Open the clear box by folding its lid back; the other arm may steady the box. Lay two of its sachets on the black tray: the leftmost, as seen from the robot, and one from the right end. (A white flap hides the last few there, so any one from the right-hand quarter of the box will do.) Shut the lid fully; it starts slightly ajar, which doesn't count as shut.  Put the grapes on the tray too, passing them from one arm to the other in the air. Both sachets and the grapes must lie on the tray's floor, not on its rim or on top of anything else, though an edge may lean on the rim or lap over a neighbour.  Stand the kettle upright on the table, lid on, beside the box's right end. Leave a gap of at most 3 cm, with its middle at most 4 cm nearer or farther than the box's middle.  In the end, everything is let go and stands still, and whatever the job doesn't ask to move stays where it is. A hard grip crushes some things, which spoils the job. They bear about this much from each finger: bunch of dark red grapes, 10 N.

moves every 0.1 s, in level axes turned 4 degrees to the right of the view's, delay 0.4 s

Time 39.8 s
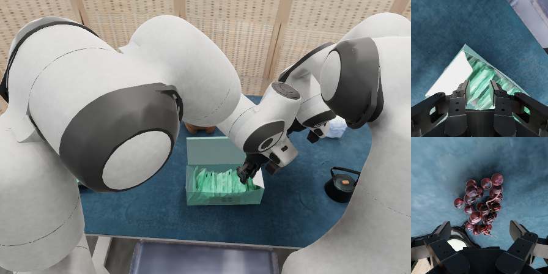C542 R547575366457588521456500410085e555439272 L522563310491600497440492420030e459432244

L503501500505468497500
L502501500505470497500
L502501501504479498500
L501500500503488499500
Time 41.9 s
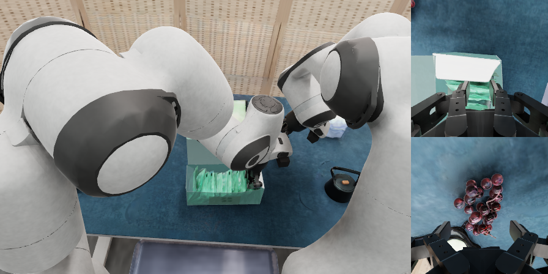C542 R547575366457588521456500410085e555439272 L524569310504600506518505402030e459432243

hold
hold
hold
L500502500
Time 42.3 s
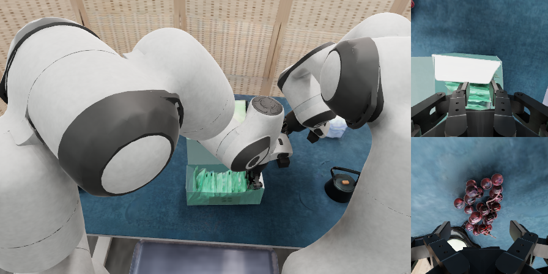C542 R547575366457588521456500410085e555439272 L524569310504600506518505402030e460432243

L499503501
L500503501
hold
hold
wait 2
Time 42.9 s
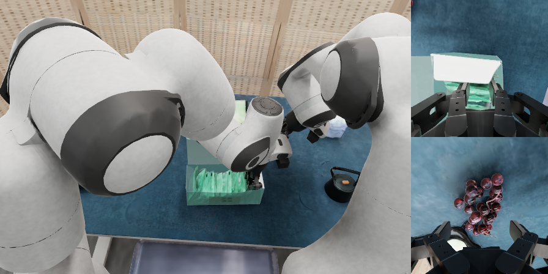C542 R547575366457588521456500410085e555439272 L524570311504600505518505402030e460432244

L499500500
L497501500
L496500500
L496500499
L496500498
L495500498
L496500499
L497500499
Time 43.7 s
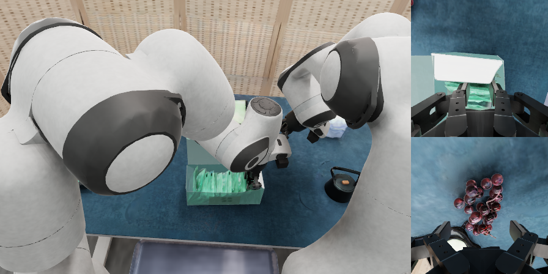C542 R547575366457588521456500410085e555439272 L524570311504600506518505402030e460432244

hold
hold
L497499499
L496499499
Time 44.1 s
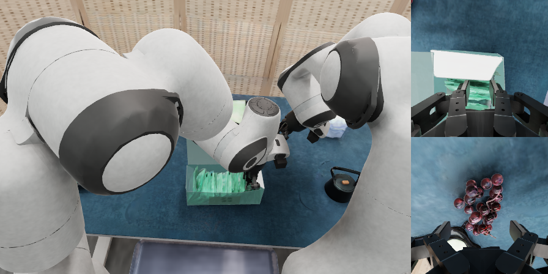C542 R547575366457588521456500410085e555439272 L523570311504600506518505402030e459432244

L495499499
L495499500
L495499500
L495498500
L495498500
L496498500
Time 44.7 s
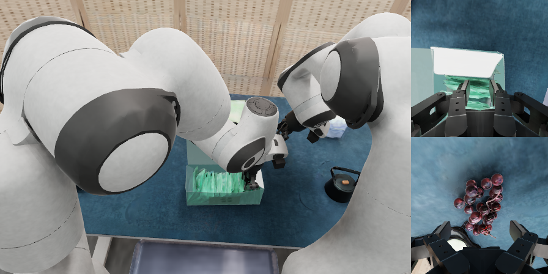C542 R547575366457588521456500410085e555439272 L521570310504600505518505402030e458432243

L498498500
hold
hold
hold
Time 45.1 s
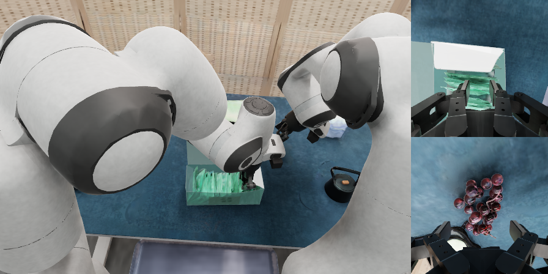C542 R547575366457588521456500410085e555439272 L519570310504600505518505402030e457431243

L503497501
L506496501
L509498501
L509501500
L506503501
L502501501
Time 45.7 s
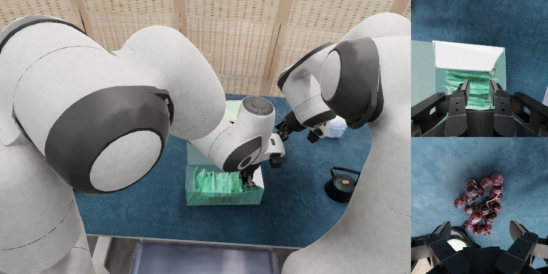C542 R547575366457588521456500410085e555439272 L520569310504600506518505402030e457431243

hold
hold
hold
L500500500499500504500
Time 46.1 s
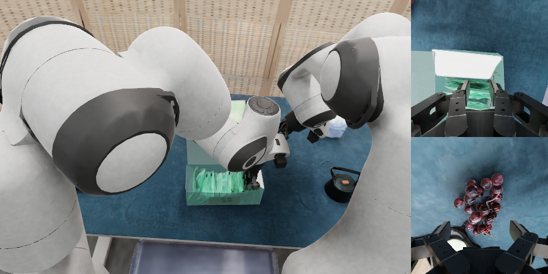C542 R547575366457588521456500410085e555439272 L522569310504600506518505402030e459432243

L501500500499500508500
L502500502499500511500
L503501502499500512500
L500502502499500509500
L501502502500500506500
L498503500
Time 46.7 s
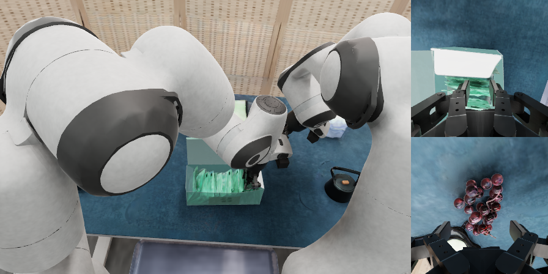C542 R547575366457588521456500410085e555439272 L523569310495600504517505402030e460433244

L497502500
L496501501
L495501500
L494500499
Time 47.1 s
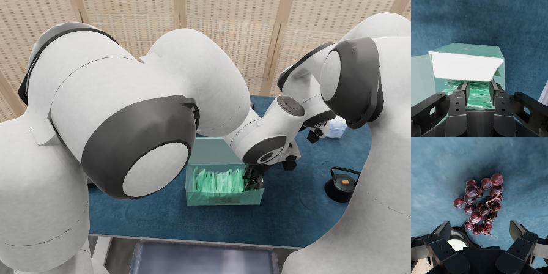C542 R547575366457588521456500410085e555439272 L522570310485599503516506402030e464434244

L494500499
L496500500
hold
hold
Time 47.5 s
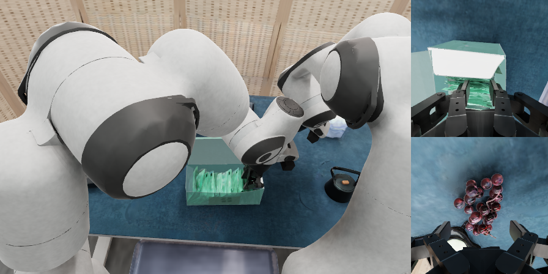C542 R547575366457588521456500410085e555439272 L521570310485599503517506402030e463434244

hold
L500494500500501500483
L499488500500501500483
L499488500498514498487
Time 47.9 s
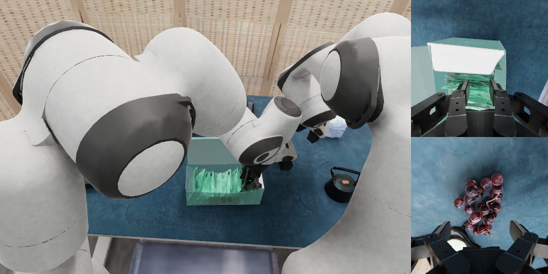C542 R547575366457588521456500410085e555439272 L520569310485599503517506402030e462433244

L500493499497527496500
L500500499496532494500
L501499498496533494500
L502498498495533494500
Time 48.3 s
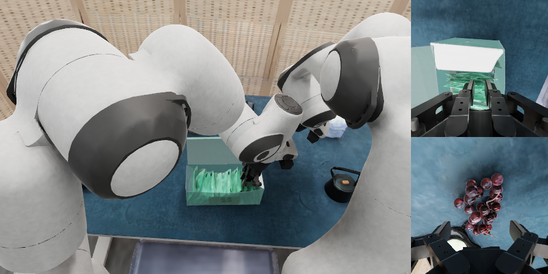C542 R547575366457588521456500410085e555439272 L520566310486599504506505400013e460433243

L502498498495534494500
L502500498497534495500
L502500499499533496500
L502500497500533497500
